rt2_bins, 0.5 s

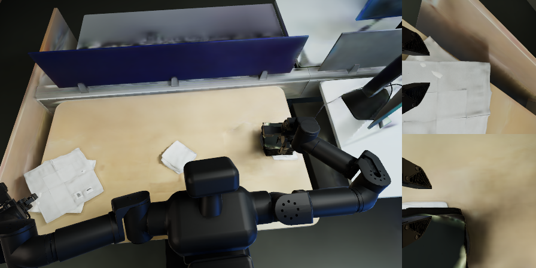R 349 -407 182, 0 -1 -100, 99 -11 0, 43. L 180 830 183, 45 35 -82, 54 -84 -6, 43. Camera -112 32 1289, 46 -3 -89, -8 -100 -1

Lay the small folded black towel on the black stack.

0 120 140 134 128 128 128 151 128 128 128 128 128 128 152
